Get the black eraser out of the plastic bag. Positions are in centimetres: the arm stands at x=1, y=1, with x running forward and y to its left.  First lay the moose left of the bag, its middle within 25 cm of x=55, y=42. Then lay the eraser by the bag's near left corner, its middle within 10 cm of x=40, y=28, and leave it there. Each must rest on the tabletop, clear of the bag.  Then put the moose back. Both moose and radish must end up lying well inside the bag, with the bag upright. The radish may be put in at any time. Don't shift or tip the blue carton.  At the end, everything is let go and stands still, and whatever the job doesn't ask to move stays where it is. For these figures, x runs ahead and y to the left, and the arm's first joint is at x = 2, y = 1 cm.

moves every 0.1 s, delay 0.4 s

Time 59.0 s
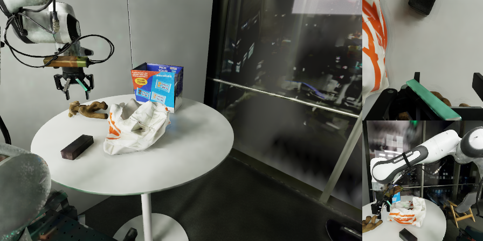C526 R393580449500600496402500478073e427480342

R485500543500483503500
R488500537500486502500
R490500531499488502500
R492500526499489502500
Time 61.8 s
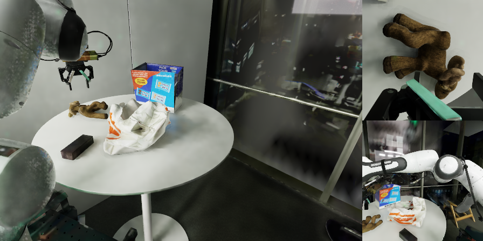C526 R380579480498600503420500441073e420506365

R502511499498499499500
R503521499496498498500
R504535501495497497500
R504545504494496496500
R502535506496497497500
R500537507497498497500
R500535506498498498500
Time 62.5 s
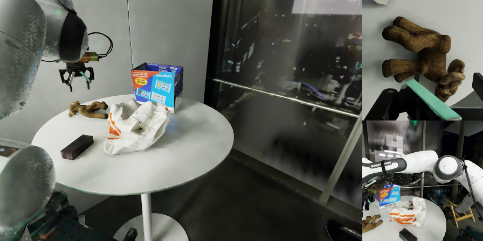C526 R381582479499600500420499440073e420507365

R500526505
R500524505
R500522506
R500516507
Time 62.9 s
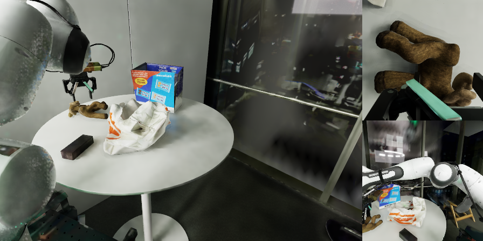C526 R383594478501600495422497437073e419514369

R499517508503500499500
R499516508503500499500
R499517507503500499500
R498514507503500499500
